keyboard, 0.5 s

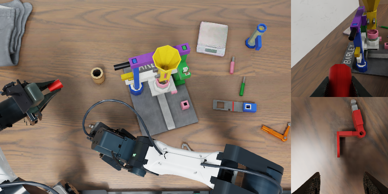R -104 867 141, -41 88 26, 54 1 84, 46. L -226 652 250, 75 25 62, 56 26 -79, 22. Camera 925, 0 95 33, 100 0 0

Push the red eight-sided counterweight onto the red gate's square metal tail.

R> x1 L> x22
